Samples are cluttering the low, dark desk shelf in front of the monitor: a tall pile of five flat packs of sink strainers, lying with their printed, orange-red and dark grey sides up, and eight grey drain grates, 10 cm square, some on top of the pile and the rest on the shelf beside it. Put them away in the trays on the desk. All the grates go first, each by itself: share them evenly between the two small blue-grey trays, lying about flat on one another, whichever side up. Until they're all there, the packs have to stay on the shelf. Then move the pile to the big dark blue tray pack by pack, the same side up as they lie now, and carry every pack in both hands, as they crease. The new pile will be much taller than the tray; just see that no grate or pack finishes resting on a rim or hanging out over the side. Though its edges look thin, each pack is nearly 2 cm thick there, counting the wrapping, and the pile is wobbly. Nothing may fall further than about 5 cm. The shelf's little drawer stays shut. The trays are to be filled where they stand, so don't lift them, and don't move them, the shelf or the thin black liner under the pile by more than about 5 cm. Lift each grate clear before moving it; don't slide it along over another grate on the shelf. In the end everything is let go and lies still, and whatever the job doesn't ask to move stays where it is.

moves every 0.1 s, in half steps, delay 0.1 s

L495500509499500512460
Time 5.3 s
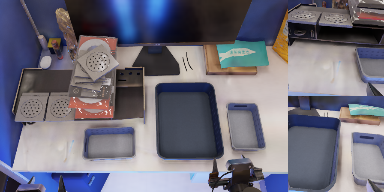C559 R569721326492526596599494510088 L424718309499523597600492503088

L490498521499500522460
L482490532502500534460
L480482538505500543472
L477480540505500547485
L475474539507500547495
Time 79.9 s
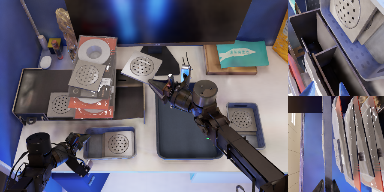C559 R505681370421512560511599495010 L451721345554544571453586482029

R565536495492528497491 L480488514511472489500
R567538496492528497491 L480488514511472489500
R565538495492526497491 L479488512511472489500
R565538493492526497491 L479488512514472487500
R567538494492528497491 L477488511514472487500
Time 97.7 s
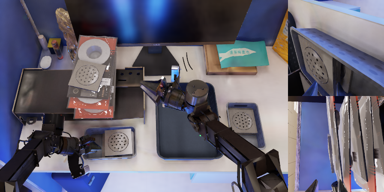C559 R493686375410504543506600504023 L459731339570569520430572494023

R449472502511476505500 L482444500500494498483
R455474503509480505500 L477440505498492496483
R455474503509482505500 L477430511501492494492
R472484499506488503500 L476430515501490490500
R488492497502494502500 L474434517501490488500
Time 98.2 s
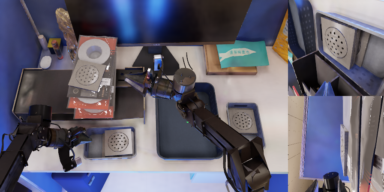C559 R482681377404498530501599511023 L455716342571565525434575493003

R498494498 L473434521501488488500
R498494500 L482458512501492492500
R498494500 L482456512501492492500
R498494500 L478446518501490490500
R500494500 L473432525504488486500
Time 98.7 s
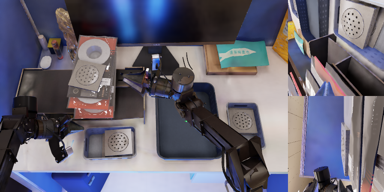C559 R482681377404498529501599511023 L449702348574558534441580491003

R500496500 L482460514499492492500
L482466520499492490500
L476460531499490488500
L471450539504488486500
L470460547504488486500
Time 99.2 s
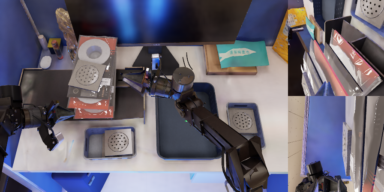C559 R482681377404497529501599511023 L444690355576550541450586490003

L469472559504486484500
L468476567504486484500
L468476569504486484500
L471476563506488485500
L473480555506488487500
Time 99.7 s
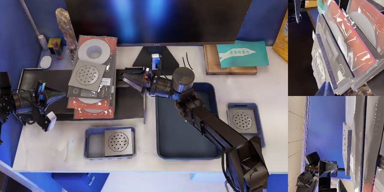C559 R482681377404497529501599512023 L437684370577538551462592489003

L477482546503490490500
L485488528503494494500
L487492523500494496500
L487492523502494496500
L487492525502494496500
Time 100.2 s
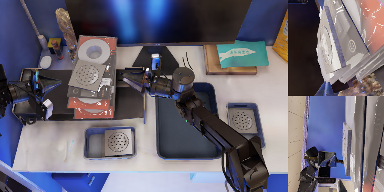C559 R482681377404497529501599512023 L433681377577533555468594489003

L487494523502494496500
L488494519502496496500
L488494517502496496500
L488494517
L490494517502496498500
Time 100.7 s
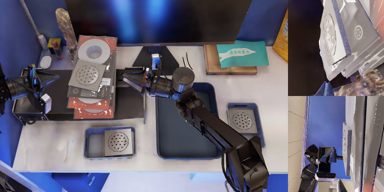C559 R482681377404497529501599512023 L431680381576529558471595490003

L492496513
L493498507
L496498504
L496500504
L496500504
L496500504
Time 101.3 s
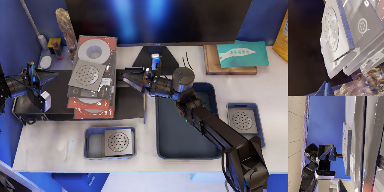C559 R482681377404497529501599512023 L431680382576529558472595490003

L496500504
L496500502
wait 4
R486514502500498500500 L503508510
R473530505500494500500 L506512519498504500500
R466540502500492500500 L509516525
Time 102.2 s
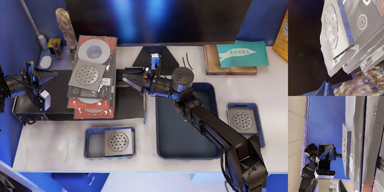C559 R480683378404497527500599512023 L430680385576529559471595490003

R464540500502492500500 L512520521498506500500
R470518503 L512516519500508500500
R473502503 L512516519500508500500
R477494503 L517512508500506498500
R477498503 L521508496
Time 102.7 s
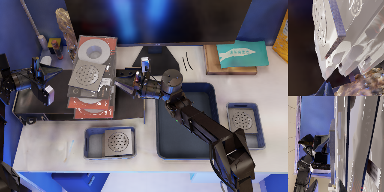C559 R473688378403496523499599513023 L432685390578530556471595490003

R481506504 L523502495
R487506505 L521494492
R489504505 L521492492
R489502505 L519496494
R492502501 L519496494
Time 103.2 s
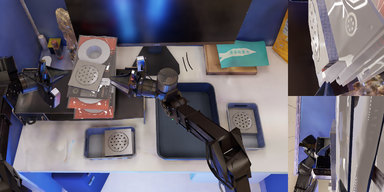C559 R470688379403496523499599513023 L437688389579529555472595490003

R496502500 L519492494
R496502500 L521490492
R496502500 L527492491
R496502500 L533492490
R496502500 L538492488500508498500
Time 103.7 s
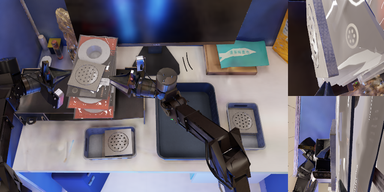C559 R470688379403497523500599513023 L438688389576530557470595490002

L540494486498508498500
L526494487
L519492490
L523492493
L521494492
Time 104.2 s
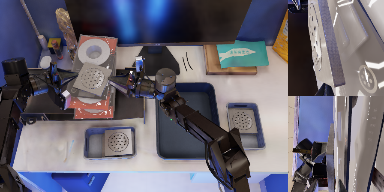C559 R470688379403497524500599512023 L446688387579530554471595490002

L519492492
L515492494
L508492497
L504492496
L504494496
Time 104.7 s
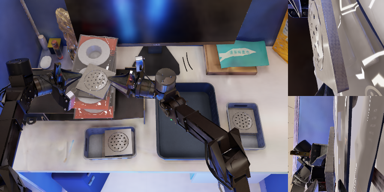C559 R470688379403497524500599512023 L448687387578530554471595490002

L504494496
L498492498
L492492499
L486492500
L490496499
R502500500500500500476 L496502500
R500500500500500500476 L500506498
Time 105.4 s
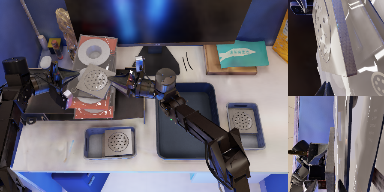C559 R470688379403497524500599512009 L446685387578530555471595491002

R500500500500500500490 L500504498
R500500500500500500492 L500504498
R500500500500500500492 L500504498
R500500500500500500492 L500504500
hold
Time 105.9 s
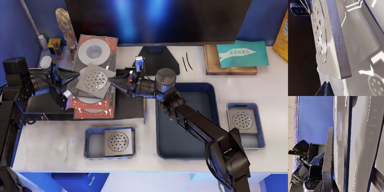C559 R470688379403497524500599512009 L446686387579530554471595490002

hold
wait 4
R500490498 L488496503
R500480496 L473492505
R507466495 L459490507
R513450491 L455490507
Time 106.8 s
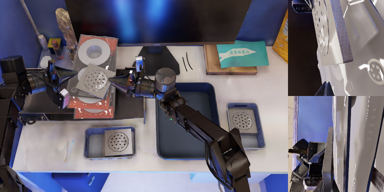C559 R470688379403499524501599510009 L441684388578529555471595491002

R541452491498508500492 L464492502502502504540
R566464487494514499492 L474494497503504506540
R555480494494512497492 L486498496503504506534
R557494496492516497492 L494502495503506508515
R564504489488518497492 L497502494505506511505
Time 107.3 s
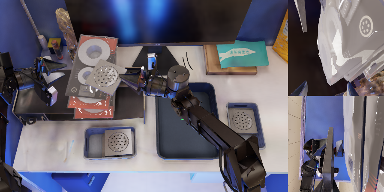C559 R481682377405501532504600507009 L435682389578531554467594495050

R574502488488520497492 L497504492507506513500
R553496496494516499492 L497504494505504511500
R553500496492516499492 L496506496505504511500
R562506489490516497492 L494508495506504515500
R574504486488518497492 L495508493508504517500
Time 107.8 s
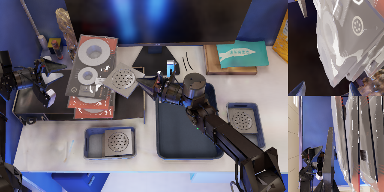C559 R498684374411508545508600498009 L435682387578535552458591503050

R553500496494514497492 L497506494505504513500
R551508494492514497492 L496506496505504513500
R560518489490516497492 L495506493506504515500
R572520488488520497492 L495508493508504515500
R551510496494514497492 L494506495505504511500
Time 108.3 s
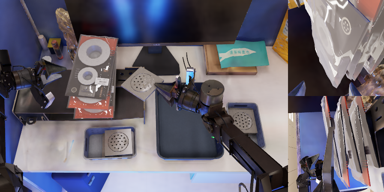C559 R511687373418514555510599490009 L434683385577539550450586509050

R549514494492514499492 L494504495505502511500
R558520489490516497492 L496506496503502510500
R572524490488520497492 L496506496505504513500
R551514494492514497492 L498502496503502508500
R547516491492512497492 L498506498
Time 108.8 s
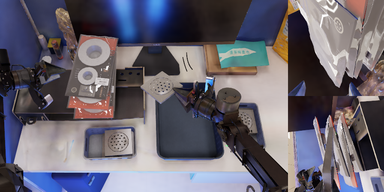C559 R525691371426520564511598482009 L434682385576542550445582515050

R558522489492514497492 L498506500
R572526488490518497492
R549518492492512497492
R547516491492512497492
R558522489493514495492
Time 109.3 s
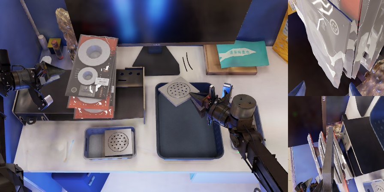C559 R538696369434526571511596475009 L433683385575543550444582514050

R572528488491518495492
R547520491492512497492
R545518491492512497492
R558522489492514497492
R572526486489518495492
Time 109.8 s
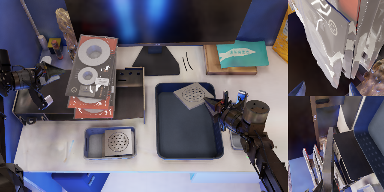C559 R553701367445533577510594467009 L433683385575543550444582514050

R548520489492512497492
R546520489492512497492
R556524488490514497492
R572526486488518497492
R548520489492512497492
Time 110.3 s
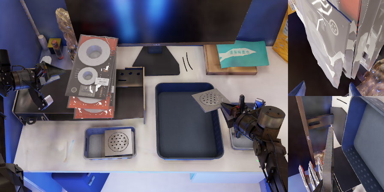C559 R568706365457540581507591459009 L433683385575543550444582514050

R546522489492512497492
R556524488492514497492
R570528486488518497492
R546520489492510497492
R546522489490510497492
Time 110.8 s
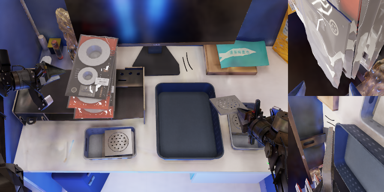C559 R581711363469547583504588452009 L433683385575543550444582514050

R553522490490512497492
R557524491490514497492
R547520491492512497492
R525510495496506498492
R521508496496506500492
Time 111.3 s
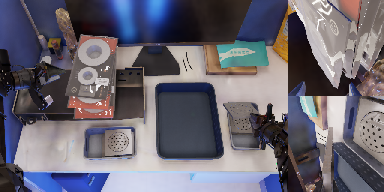C559 R593715361478552582502585447009 L433683385575543550444582514050

R523508497496506500492
R525510497496506500492
R521508496
R514508498498504500492
R512506497
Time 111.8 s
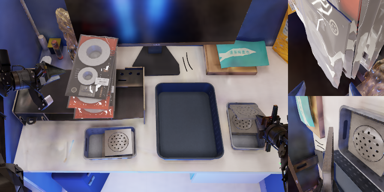C559 R598717360482554582500583445009 L433683385575543550444582514050

R512506497496504500492
R514506498
R510504497
R506504499
hold
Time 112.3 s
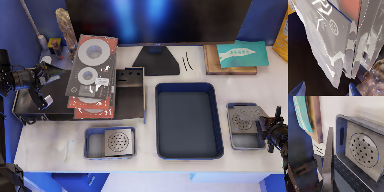C559 R600718360485556581500582443009 L433683385575543550444582514050

hold
hold
hold
R496498500
hold
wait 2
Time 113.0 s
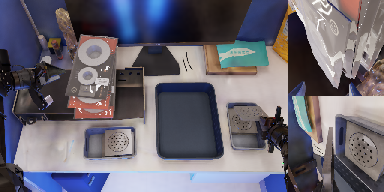C559 R600718360484556581500582443009 L433683385575543550444582514050

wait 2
R499520506500504498492
R497540510500506498492
R498554514498508496492
R500554516500508496492
R504538515502506496492
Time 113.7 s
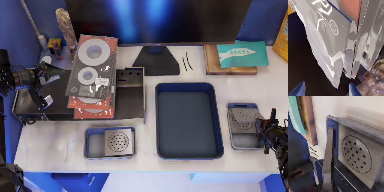C559 R599728362486557581499582443009 L433683385575543550444582514050

R505524511502506498492
R505510507
R504506502
R502504500500502498516
R502504500500502498516
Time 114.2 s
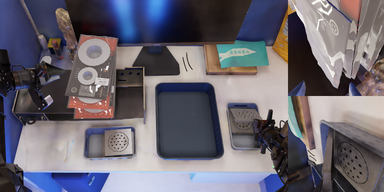C559 R599729363487556582499583444012 L433683385575543550444582514050

R502506498498502500511
R502506498
R500506498
R500504498
R501510492
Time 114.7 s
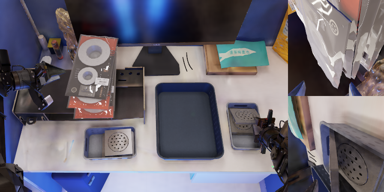C559 R600730363488556582499583444023 L433683385575543550444582514050

R500516486
R500522484
R502524484
R502524486
R501524490
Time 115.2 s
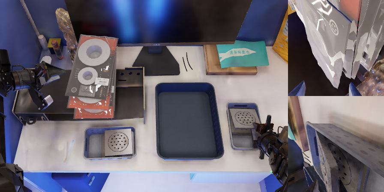C559 R600736359489558581498581442023 L433683385575543550444582514050

R502514486
R502506480
R503480476
R503456474504500498500
R491436477502498498527
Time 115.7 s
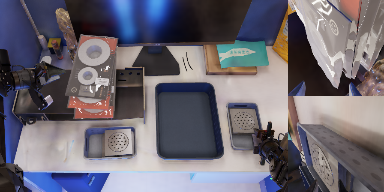C559 R601734355490556583498583444023 L433683385575543550444582514050

R476430479500496500527
R454442495500488498514
R437460505500484498500
R439474507500484498500
R440474511502486496500
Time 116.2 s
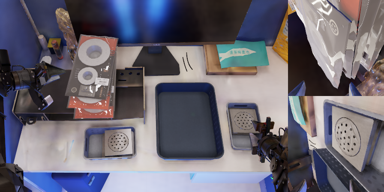C559 R589721354483554582506584446049 L433683385575543550444582514050

R436474515502484496500
R430474516504484496500
R457484509502490496500
R456482511502490496500
R446478516504486496500
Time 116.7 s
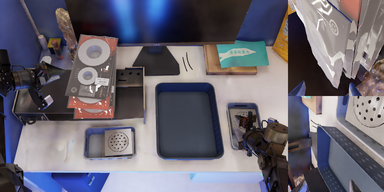C559 R577718356476553581514585448049 L433683385575543550444582514050

R429474518504482496500
R456482511502490496500
R456482511502490496500
R446482514502488496500
R430476516504482496500
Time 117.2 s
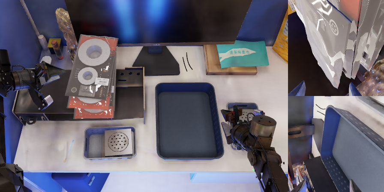C559 R562713360467551579522586454049 L433683385575543550444582514050

R456484511504490496500
R456484511502490496500
R444478516505486494500
R429472518504482496500
R456484511502490496500
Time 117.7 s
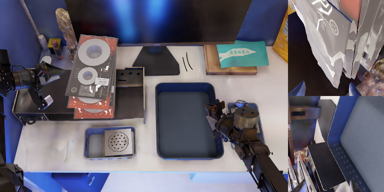C559 R548708363458550576530587460049 L433683385575543550444582514050

R458486511503490494500
R446482514505486494500
R430474516507480495500
R454482511504488496500
R456484511503488494500
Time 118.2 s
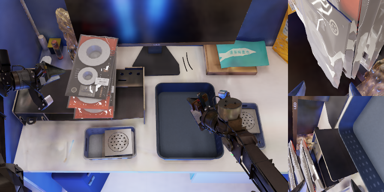C559 R534704366451549572537587466049 L433683385575543550444582514050

R444482514503486494500
R428476514507482495500
R455484509505488494500
R456484511505488494500
R446480514505486494500
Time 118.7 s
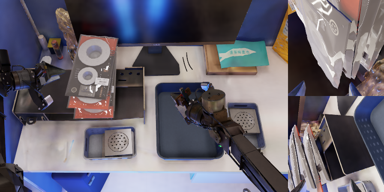C559 R523700369445549568542586472049 L433683385575543550444582514050

R430474516505482494500
R455482509502488496500
R455484509505488494500
R442480511505484494500
R428474514507480495500
